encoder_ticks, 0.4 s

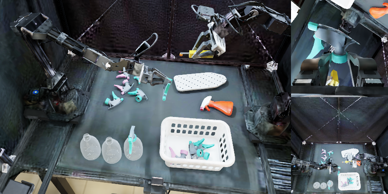R joints -4 -21 2 4 66 -4, 6 -87 390, -2 67 -74, -100 -2 1, 19. L joints -9 -12 37 -43 -16 8, -41 -5 292, 1 -98 -22, 86 12 -50, 26. Camera -669 -1 900, 66 9 -75, 13 -99 0
2005,1813,2069,2092,2798,2002,19,1947,1907,2468,1563,1868,2143,26

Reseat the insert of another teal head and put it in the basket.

2116,1861,2059,2090,2768,2011,0,1819,1964,2417,1463,1640,2542,0
